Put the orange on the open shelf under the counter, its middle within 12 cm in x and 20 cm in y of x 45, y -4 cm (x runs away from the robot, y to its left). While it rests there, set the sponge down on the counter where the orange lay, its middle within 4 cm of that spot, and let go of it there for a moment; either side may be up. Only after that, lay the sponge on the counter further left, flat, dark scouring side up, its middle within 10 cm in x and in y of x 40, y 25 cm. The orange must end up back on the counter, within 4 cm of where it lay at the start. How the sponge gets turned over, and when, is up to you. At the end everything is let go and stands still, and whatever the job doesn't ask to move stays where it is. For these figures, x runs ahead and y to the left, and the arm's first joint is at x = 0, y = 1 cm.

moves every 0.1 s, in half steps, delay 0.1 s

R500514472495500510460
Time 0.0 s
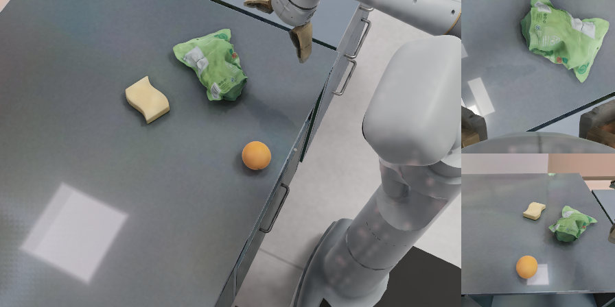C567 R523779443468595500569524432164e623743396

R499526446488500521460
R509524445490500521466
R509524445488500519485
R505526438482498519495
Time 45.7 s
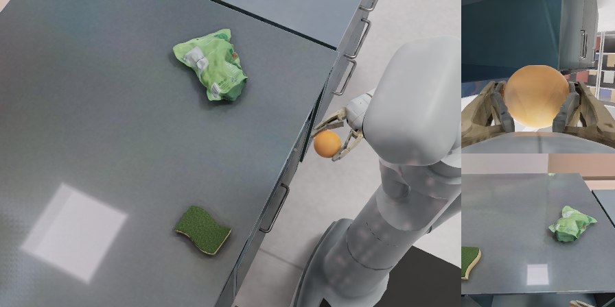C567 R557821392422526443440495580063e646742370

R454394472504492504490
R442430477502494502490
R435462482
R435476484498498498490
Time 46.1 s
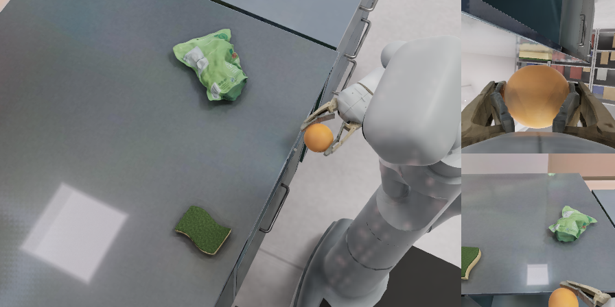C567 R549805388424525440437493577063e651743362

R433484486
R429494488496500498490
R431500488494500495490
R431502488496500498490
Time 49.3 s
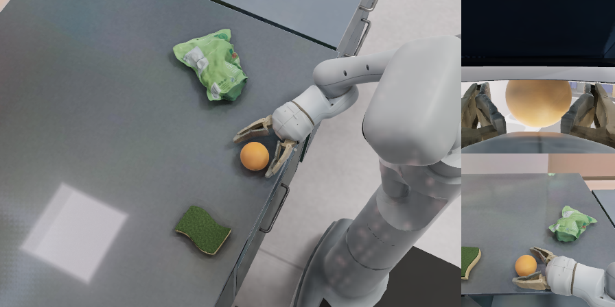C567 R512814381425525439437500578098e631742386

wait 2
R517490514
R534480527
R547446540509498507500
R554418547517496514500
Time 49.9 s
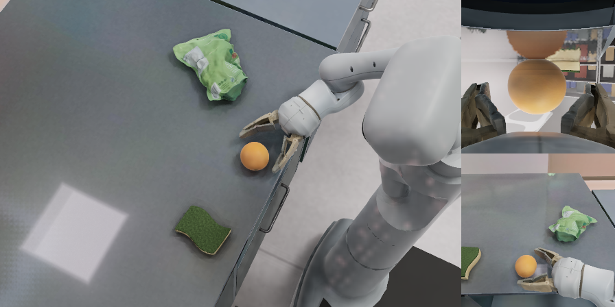C567 R517811384426526438436499577098e634742383

R541400542524494522500
R528400528530492525500
R513440513519496516500
R504480504506500505500
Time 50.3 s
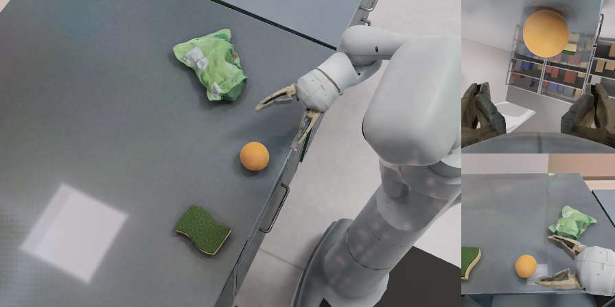C567 R525793391425526439434478572098e642742375

hold
hold
hold
hold
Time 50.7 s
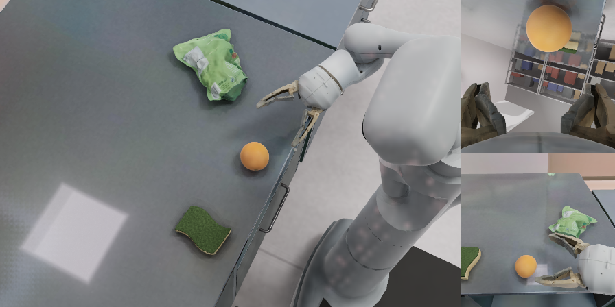C567 R525792391425526439434477572098e643742374

hold
hold
hold
hold
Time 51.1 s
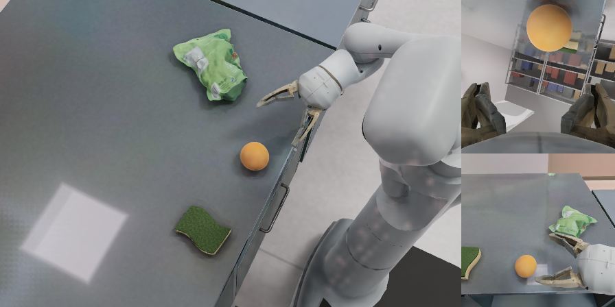C567 R525792391425526439434477572098e643742374

hold
hold
hold
hold
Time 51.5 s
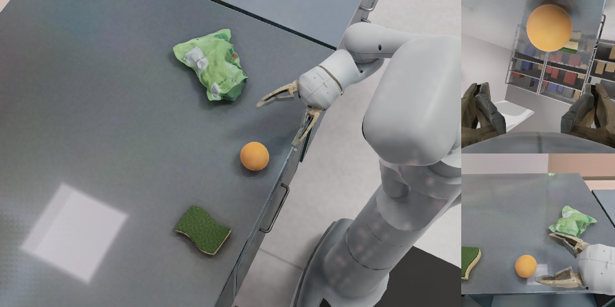C567 R525792391425526439434477572098e643742374

hold
hold
hold
hold
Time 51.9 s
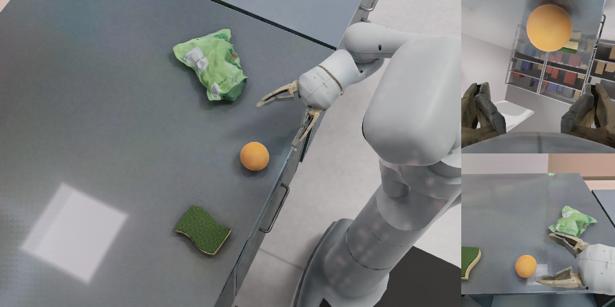C567 R525792391425526439434477572098e643742374

done
